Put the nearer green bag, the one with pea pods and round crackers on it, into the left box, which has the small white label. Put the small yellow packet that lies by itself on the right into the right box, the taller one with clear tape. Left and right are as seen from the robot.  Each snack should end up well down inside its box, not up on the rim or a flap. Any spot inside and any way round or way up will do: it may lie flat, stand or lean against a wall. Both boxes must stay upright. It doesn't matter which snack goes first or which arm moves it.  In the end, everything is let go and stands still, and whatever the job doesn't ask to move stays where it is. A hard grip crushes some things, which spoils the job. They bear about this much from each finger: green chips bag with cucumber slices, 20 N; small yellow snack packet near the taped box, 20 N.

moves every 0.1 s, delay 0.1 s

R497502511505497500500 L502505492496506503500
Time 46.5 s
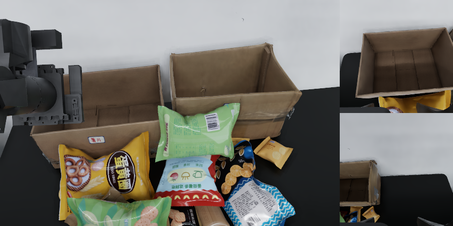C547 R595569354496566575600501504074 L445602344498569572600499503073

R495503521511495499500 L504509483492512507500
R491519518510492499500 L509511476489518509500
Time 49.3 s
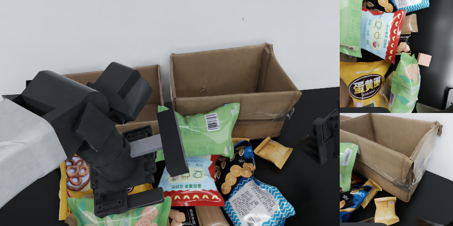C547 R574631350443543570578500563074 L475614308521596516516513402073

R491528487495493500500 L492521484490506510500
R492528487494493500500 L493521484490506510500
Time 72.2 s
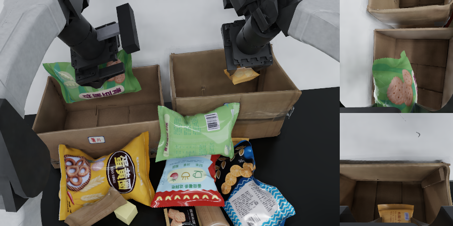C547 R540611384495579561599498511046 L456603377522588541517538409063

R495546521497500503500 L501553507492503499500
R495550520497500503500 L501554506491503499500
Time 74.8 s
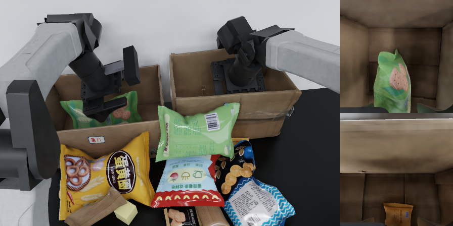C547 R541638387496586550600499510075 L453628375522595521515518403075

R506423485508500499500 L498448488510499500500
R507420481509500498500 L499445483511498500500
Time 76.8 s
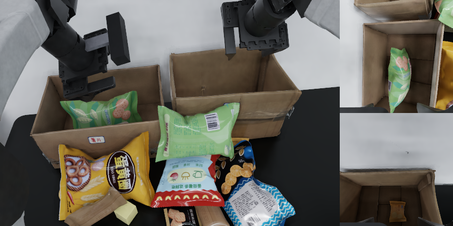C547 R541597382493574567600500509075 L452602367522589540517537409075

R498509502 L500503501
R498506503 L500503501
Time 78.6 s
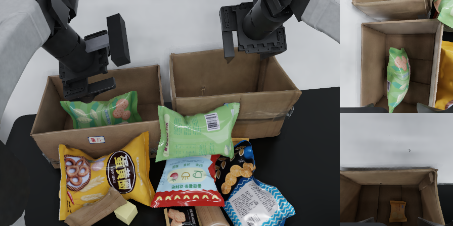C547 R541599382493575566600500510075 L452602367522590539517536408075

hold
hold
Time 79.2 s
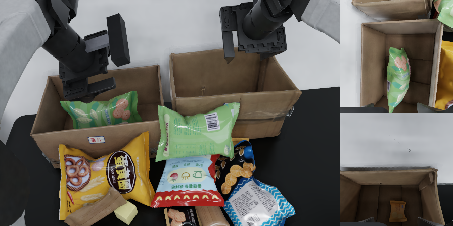C547 R541599382493575566600500510075 L452602367522590539517536408075

done
